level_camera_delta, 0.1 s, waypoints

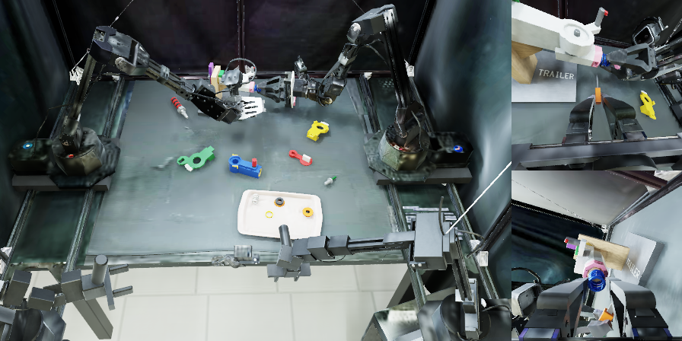R 28 921 1130, -98 3 21, 9 96 26, 21. L -9 948 1063, 40 57 72, 91 -37 -21, 9. Camera 1017, 0 76 65, 100 0 0

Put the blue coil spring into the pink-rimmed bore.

R498502502500501500489 L500499500500500499491
